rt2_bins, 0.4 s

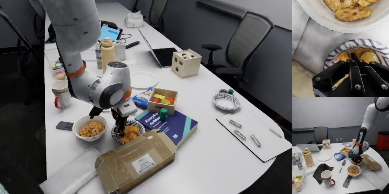R 506 64 20, -3 -1 -100, 90 43 -3, 1. Camera 100 -355 655, 65 47 -59, 60 -80 3

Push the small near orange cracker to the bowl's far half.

0 128 128 128 128 128 127 254
